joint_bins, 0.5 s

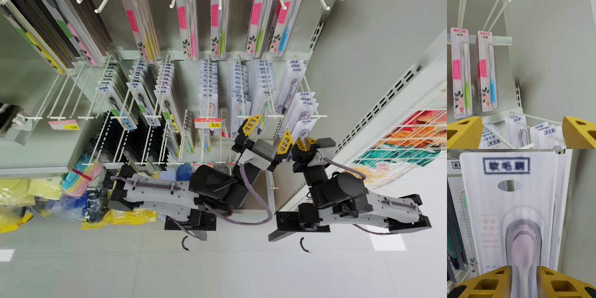R joints 85 20 36 -5 77 -11, 169 -142 858, 99 15 4, 15 -99 -1, 17. L joints -95 54 50 52 -51 49, 109 -10 1014, 73 -48 48, -48 -87 -13, 60. Camera -158 92 1382, 49 1 -87, 1 -100 0

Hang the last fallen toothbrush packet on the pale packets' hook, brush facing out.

99 121 133 106 102 139 8 128 128 128 128 128 128 162
